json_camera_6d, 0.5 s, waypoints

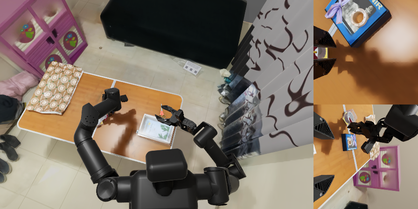R 17 40 1152, -79 -36 50, 56 -76 34, 69. L -365 72 1321, -28 50 82, 44 82 -36, 23. Camera 1317, 1 -39 -92
{"right": {"position": [0.017, 0.040, 1.152], "rotation": [-0.251, -0.546, -0.800, 0.560, -0.755, 0.340], "gripper": 0.069}, "left": {"position": [-0.365, 0.072, 1.321], "rotation": [0.852, -0.265, 0.451, 0.445, 0.821, -0.357], "gripper": 0.023}}

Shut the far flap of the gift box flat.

{"right": {"position": [0.017, 0.040, 1.152], "rotation": [-0.251, -0.546, -0.799, 0.560, -0.755, 0.340], "gripper": 0.070}, "left": {"position": [-0.400, 0.074, 1.285], "rotation": [0.867, -0.293, 0.404, 0.443, 0.824, -0.353], "gripper": 0.022}}
